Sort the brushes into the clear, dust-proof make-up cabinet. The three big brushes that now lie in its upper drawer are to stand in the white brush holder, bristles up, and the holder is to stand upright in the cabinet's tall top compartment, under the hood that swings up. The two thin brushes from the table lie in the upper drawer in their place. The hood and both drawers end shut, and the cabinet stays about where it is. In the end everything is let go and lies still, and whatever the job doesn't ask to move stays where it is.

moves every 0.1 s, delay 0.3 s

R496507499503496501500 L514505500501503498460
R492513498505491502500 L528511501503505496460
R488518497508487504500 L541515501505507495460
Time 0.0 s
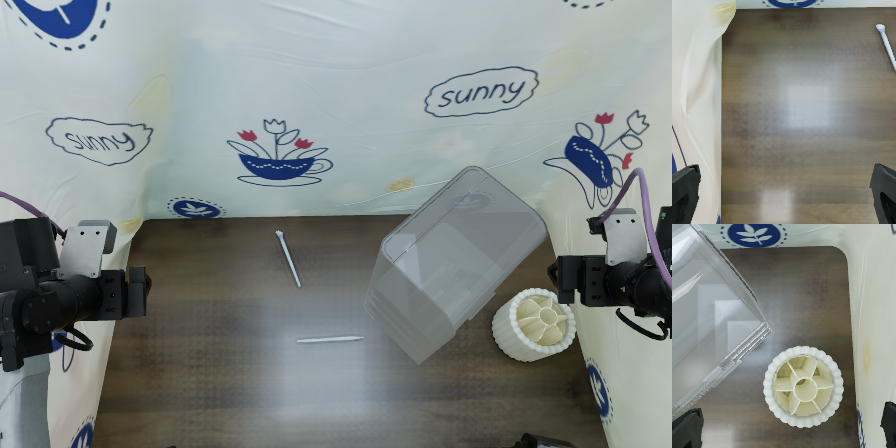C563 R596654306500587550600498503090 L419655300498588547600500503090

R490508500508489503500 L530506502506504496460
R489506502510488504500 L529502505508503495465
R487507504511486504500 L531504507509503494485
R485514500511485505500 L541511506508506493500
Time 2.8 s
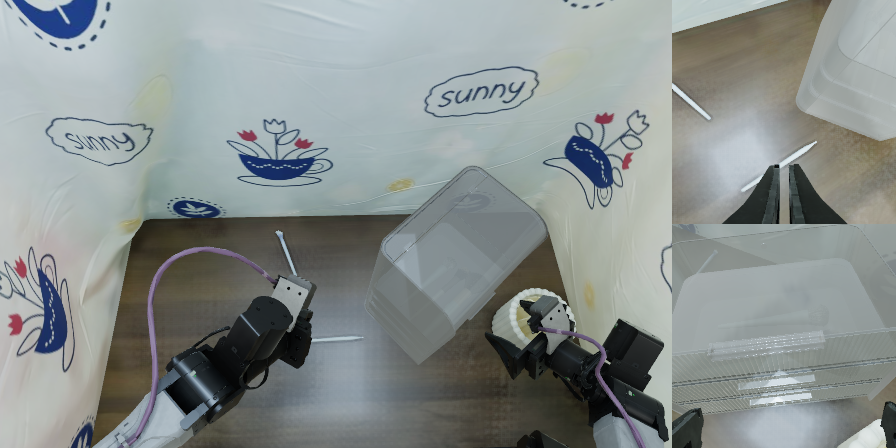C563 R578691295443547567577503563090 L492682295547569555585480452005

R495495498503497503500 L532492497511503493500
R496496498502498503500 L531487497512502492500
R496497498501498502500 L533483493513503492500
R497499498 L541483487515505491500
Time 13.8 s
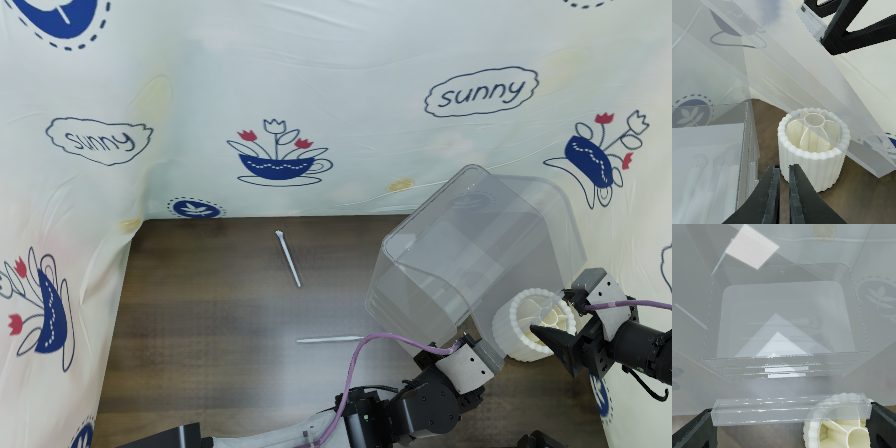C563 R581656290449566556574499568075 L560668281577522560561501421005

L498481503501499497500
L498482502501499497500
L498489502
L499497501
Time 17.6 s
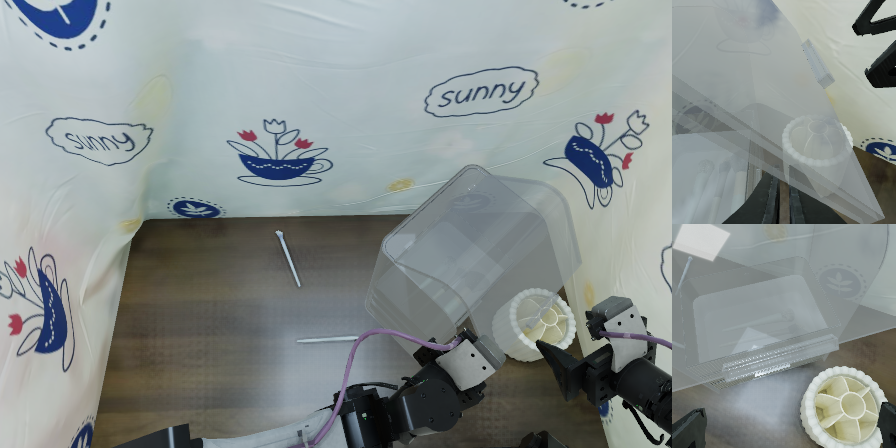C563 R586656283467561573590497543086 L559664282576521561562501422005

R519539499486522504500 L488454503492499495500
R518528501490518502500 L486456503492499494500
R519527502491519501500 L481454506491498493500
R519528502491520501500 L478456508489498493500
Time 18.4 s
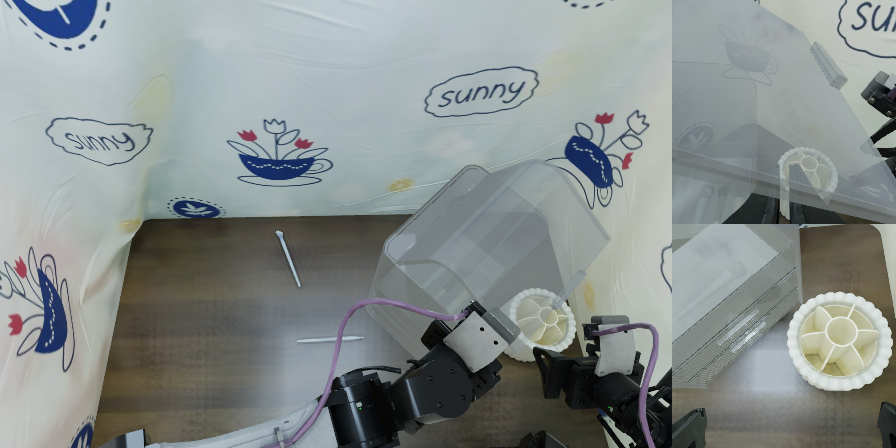C563 R592674279488574566599511506086 L558643285577519561563489423005

R517522510499524495478 L472472514489498494500
R517521514502528492488 L470473515488498494500
R513517514503523493500 L474478513490499495500
R515515516505527492500 L472478514490498495500
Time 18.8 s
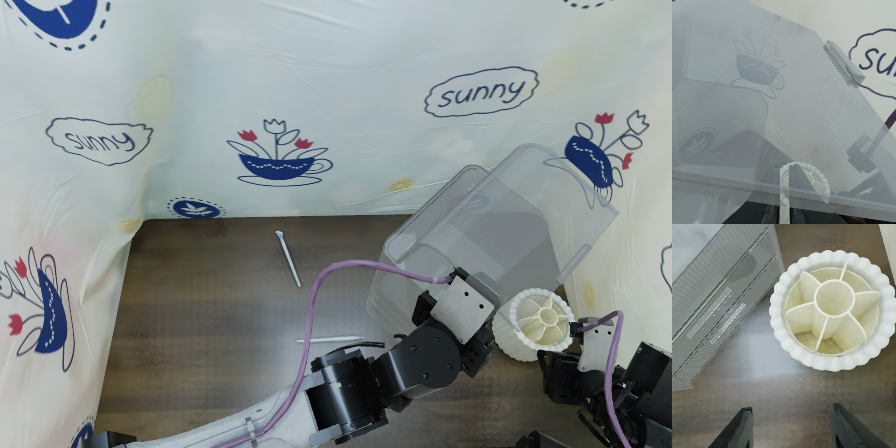C563 R594684279497581559599511490033 L553633291577518561564478426005

R519511518508529490500 L473481512491499495500
R513511518508525490500 L475485510491499496500
R515505514508521493500 L476487509492499496500
R516498511508517496500 L478490507493499497500
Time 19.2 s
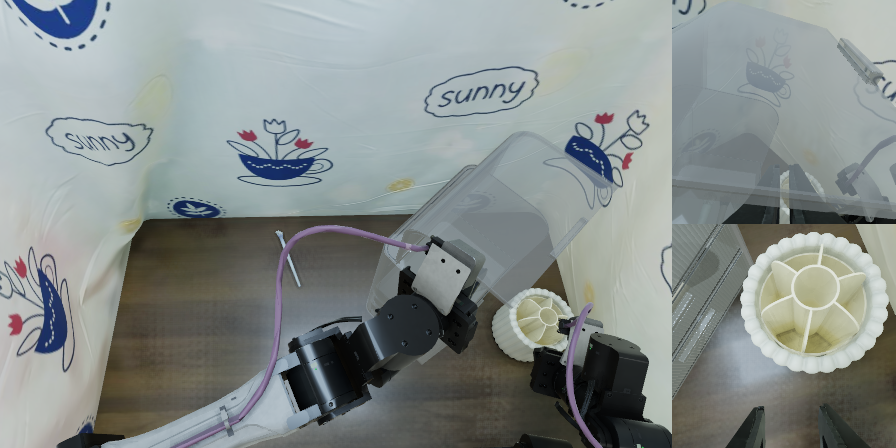C563 R594692281511582556597504474027 L547627296577519561563468429005

R514495508507512497500 L480492505493499497500
R509497506506507498500 L482493503494499498500
R507498506504505498500 L484493502495499498500
R505499505504504498500 L484494502495499499500
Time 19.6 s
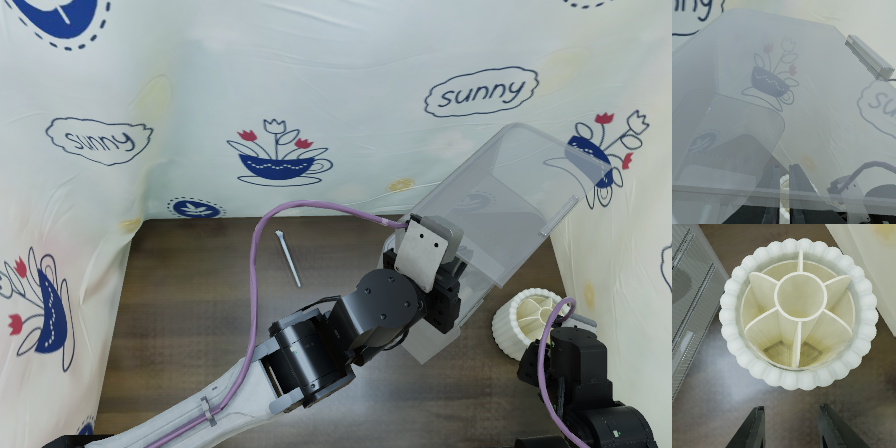C563 R595694284523580556592500461027 L542624301578519560562462432005

R504499504503503498500 L484494502495499499500
R503500503 L483494502496499499500
R501499502 L485495501496499499500
L486495500497499499500
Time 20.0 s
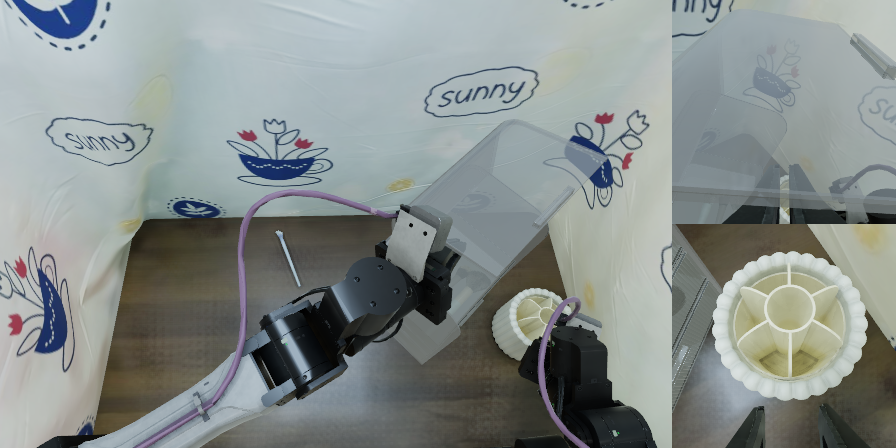C563 R596694285527578557590500457027 L540623303578519560562458433005

L488496498
L489497497
L489497497
L489497497
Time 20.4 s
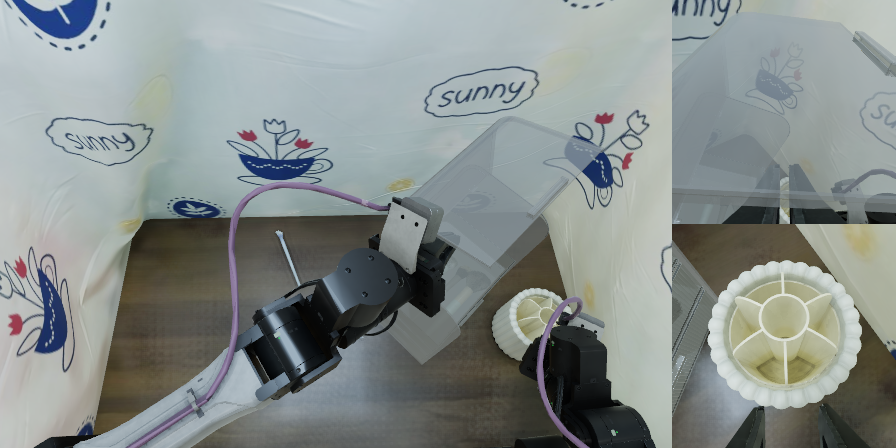C563 R597694285529576558589500455027 L538622305578519560561457434005

L491498497
L494501498
L498504500
L501506501
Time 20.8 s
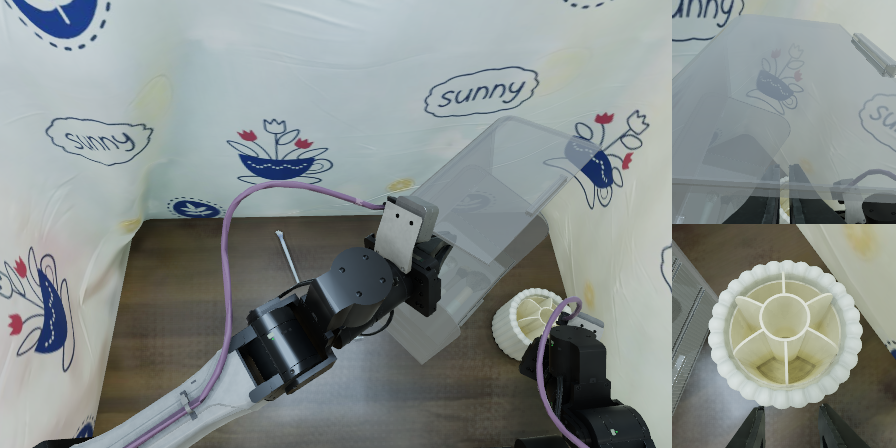C563 R597694285529576558590500456027 L537621304578519560561456435005

L501506501
L501506501
L501506501
L501506501
L502506501
L502506500
L502504500
L502504500
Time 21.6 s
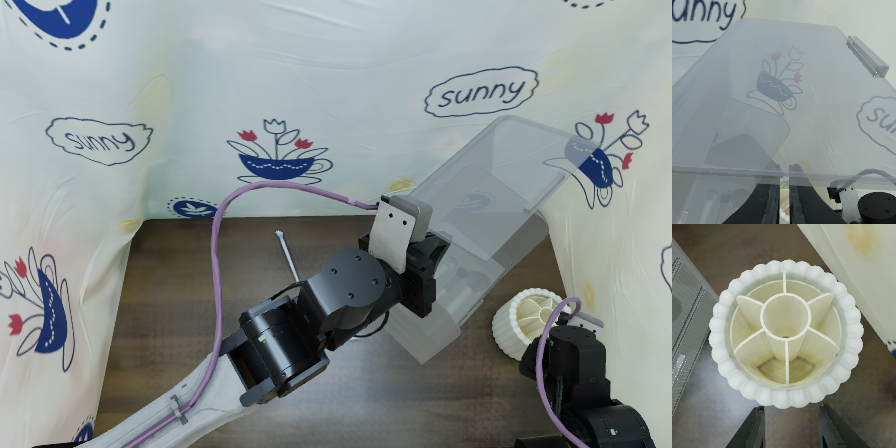C563 R597694285529576558590500456027 L535620304577519560561455435005

L501502500
L501502500
L502502500
L501502500
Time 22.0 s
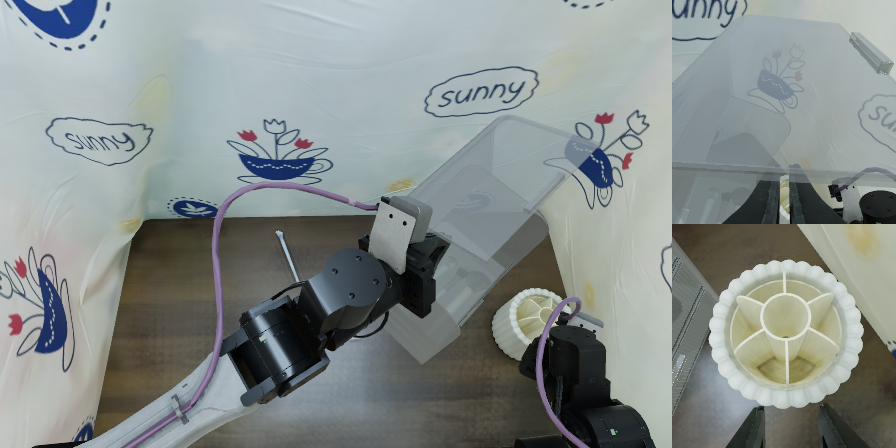C563 R597694285529577558590500456027 L535620304577519560562455435005

L501502500
L501502500
L501502500
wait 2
R502509506
R504517511
R504519513
R505518514
R505511516504500500500
R505510516504500500500
R504507513504500500500
R504505512504500500500
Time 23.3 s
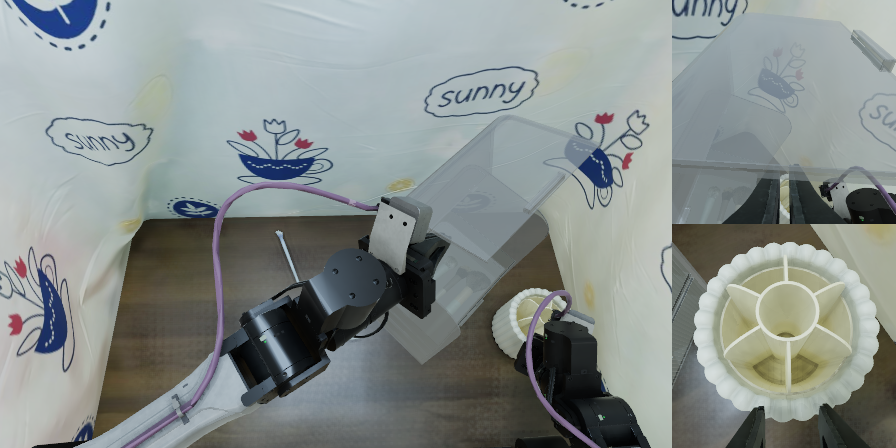C563 R598700287528579555590498456027 L535621304577520560562455435005

R504505510504500500500
R505506510
R505508509
R505507509
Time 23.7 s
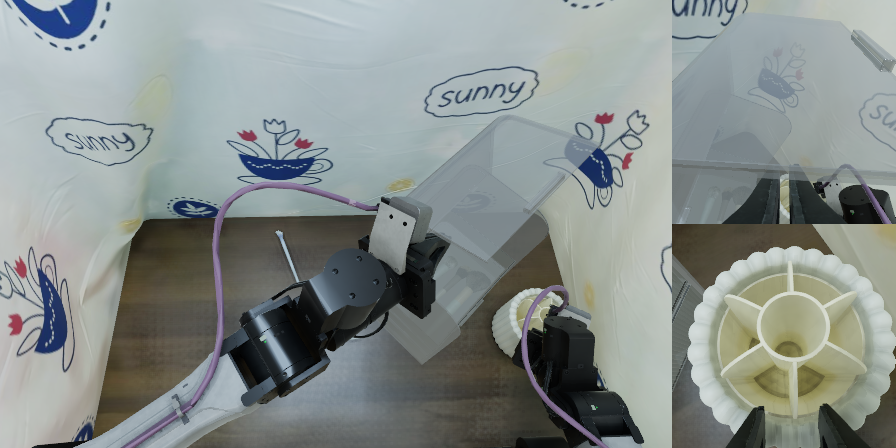C563 R598703290528578556590499456027 L535621304577520560562455435005

R504505508
R503502506
R503501504
R503501503
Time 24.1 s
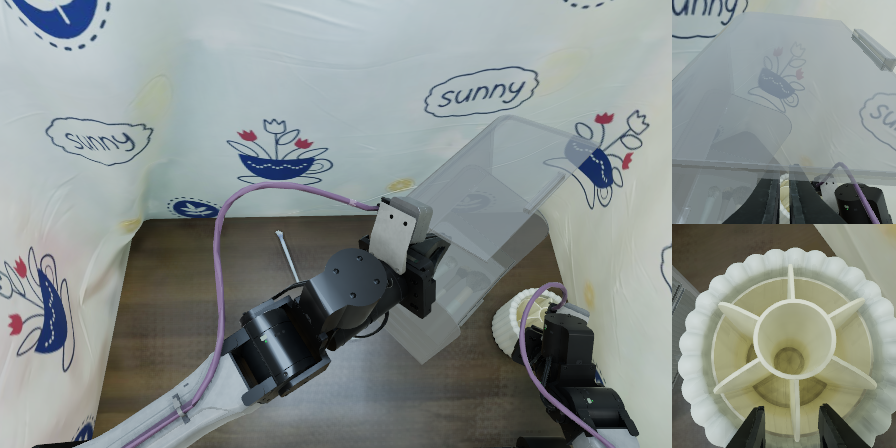C563 R599705292528578556590499456027 L535621304577520560562455436005

R503501502
R502502501
R502501501
hold
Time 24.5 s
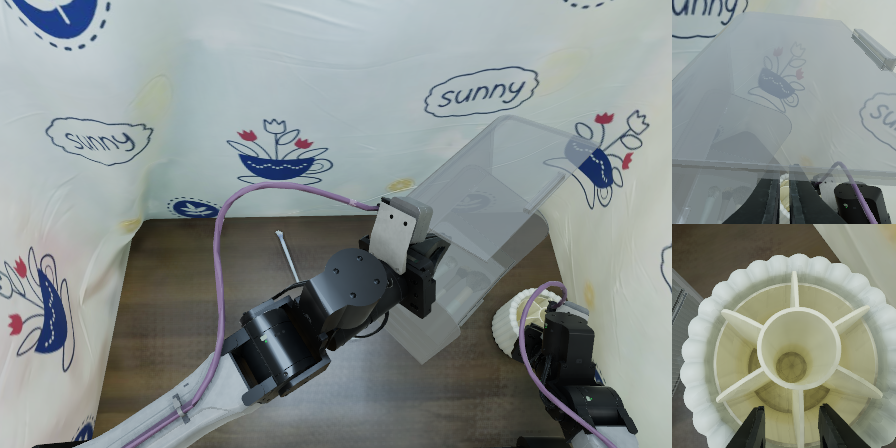C563 R599705293528577557590500456027 L535621304577520560562455436005

hold
hold
hold
hold
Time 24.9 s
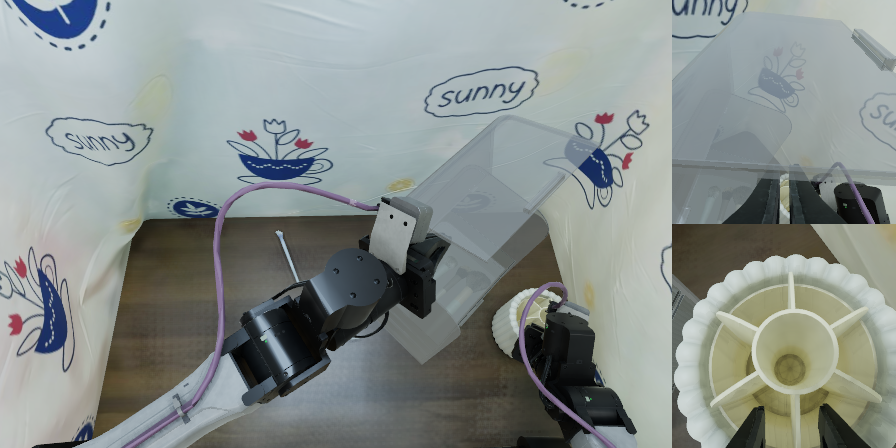C563 R600705293528577557590500456027 L535621304577520560562455436005

hold
R500500500499500500473
R500500500499500500473
R500500500500500500490
hold
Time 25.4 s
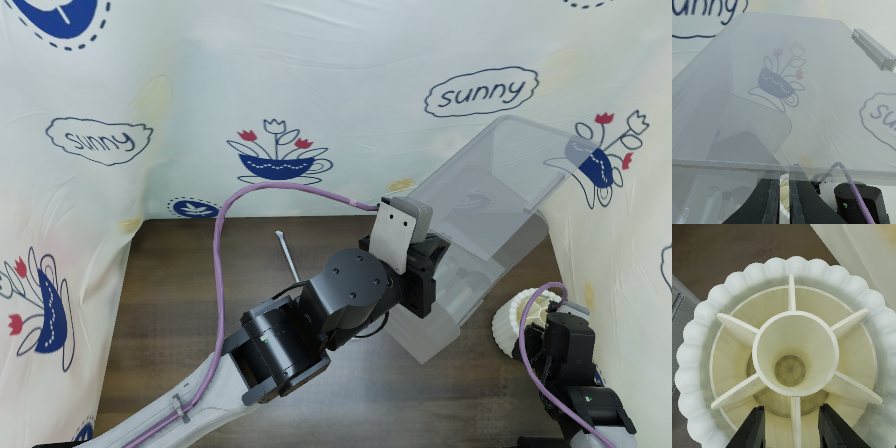C563 R600705293528577558590500456018 L535621304577520560562455436005

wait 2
R500483500
R501466499
R500447499500496500498
R501433501502493500498
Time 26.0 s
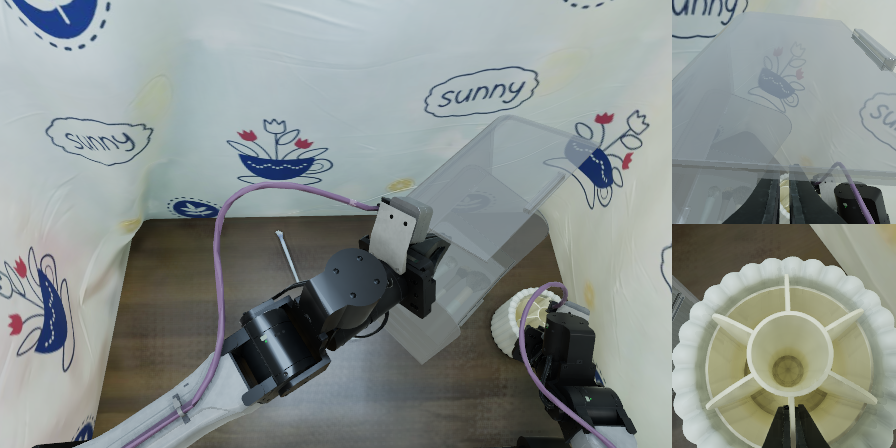C563 R600705293528577558590500456002 L535621304577520560562455436005

R498426500503485499498
R494426496502478499498
R488432492501473499498
R484437491500469499498
